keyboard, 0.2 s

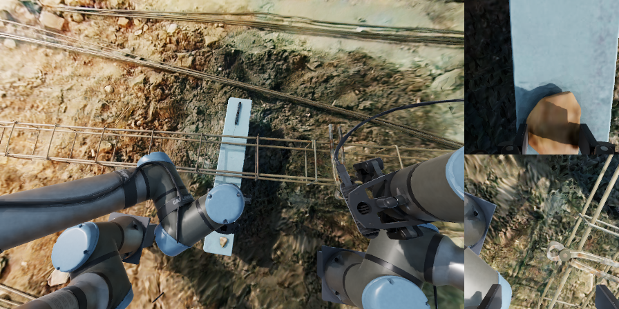R 269 455 35, 14 99 3, -26 1 97, 87. L -60 679 69, -8 99 14, -98 -10 15, 51. Camera 689, -7 95 31, 100 7 0

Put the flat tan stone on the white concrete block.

L> x34
